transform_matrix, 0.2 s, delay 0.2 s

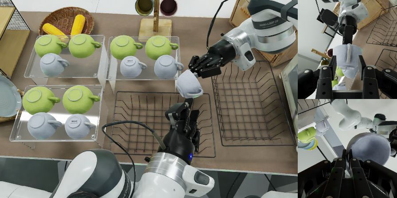R 386 -73 275, -62 77 -11, -71 -49 51, 7. L 251 -74 336, 92 -31 -26, -38 -47 -80, 39. Camera -8 4 855, 47 6 -88, 6 -100 -3
right matrix: -0.341 -0.705 -0.622 0.386 -0.399 -0.490 0.775 -0.073 -0.851 0.512 -0.115 0.275; gripper: 0.007
left matrix: -0.122 -0.384 0.915 0.251 -0.829 -0.467 -0.306 -0.074 0.545 -0.796 -0.262 0.336; gripper: 0.039

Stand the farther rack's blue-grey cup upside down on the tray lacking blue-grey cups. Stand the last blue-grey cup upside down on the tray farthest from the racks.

right matrix: -0.342 -0.705 -0.622 0.386 -0.400 -0.489 0.775 -0.073 -0.850 0.514 -0.115 0.275; gripper: 0.000
left matrix: -0.122 -0.393 0.911 0.252 -0.835 -0.455 -0.308 -0.077 0.536 -0.799 -0.273 0.339; gripper: 0.038
